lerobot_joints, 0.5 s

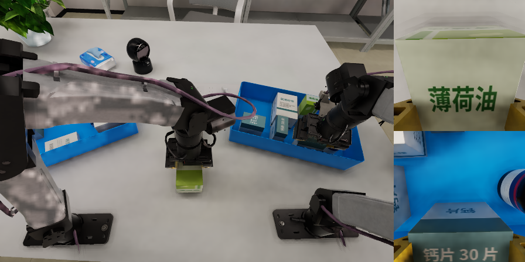R joints -6 64 42 -54 5 13, 206 -346 80, 22 -11 -97, -33 -94 3, 64. L joints -64 107 77 -61 0 -64, 148 10 55, 0 2 -100, 1 -100 -2, 64. Camera -82 -1 540, 58 -2 -82, -2 -100 1
{"right_j1.pos": -6.1, "right_j2.pos": 64.2, "right_j3.pos": 41.8, "right_j4.pos": -54.4, "right_j5.pos": 4.8, "right_j6.pos": 12.7, "right_grip.pos": 67, "left_j1.pos": -63.7, "left_j2.pos": 106.8, "left_j3.pos": 76.6, "left_j4.pos": -60.5, "left_j5.pos": -0.2, "left_j6.pos": -64.2, "left_grip.pos": 68}

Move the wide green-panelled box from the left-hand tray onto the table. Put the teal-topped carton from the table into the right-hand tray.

{"right_j1.pos": -5.8, "right_j2.pos": 64.7, "right_j3.pos": 41.0, "right_j4.pos": -52.1, "right_j5.pos": 3.1, "right_j6.pos": 12.4, "right_grip.pos": 85, "left_j1.pos": -63.8, "left_j2.pos": 106.4, "left_j3.pos": 75.7, "left_j4.pos": -59.6, "left_j5.pos": -0.8, "left_j6.pos": -64.3, "left_grip.pos": 96}
